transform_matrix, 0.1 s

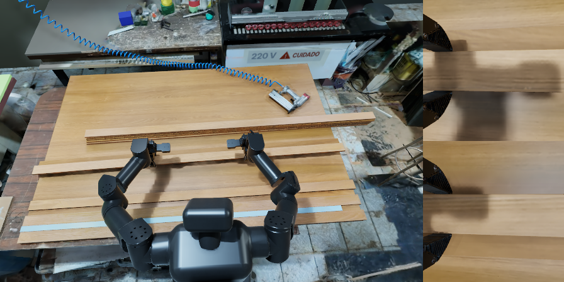R 573 -247 59, 13 1 -99, 99 2 13, 56. L 561 319 61, 10 1 -100, -99 -2 -10, 56. Camera -108 -2 1424, 50 -3 -87, -6 -100 0
right matrix: -0.021 0.992 0.127 0.573 1.000 0.020 0.008 -0.247 0.005 0.127 -0.992 0.059; gripper: 0.056
left matrix: 0.023 -0.995 0.097 0.561 -1.000 -0.022 0.007 0.319 -0.005 -0.098 -0.995 0.061; gripper: 0.056

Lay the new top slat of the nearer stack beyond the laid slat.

right matrix: -0.021 0.993 0.120 0.543 1.000 0.021 0.007 -0.248 0.005 0.120 -0.993 0.055; gripper: 0.049
left matrix: 0.016 -0.996 0.091 0.535 -1.000 -0.016 0.006 0.317 -0.004 -0.091 -0.996 0.058; gripper: 0.049
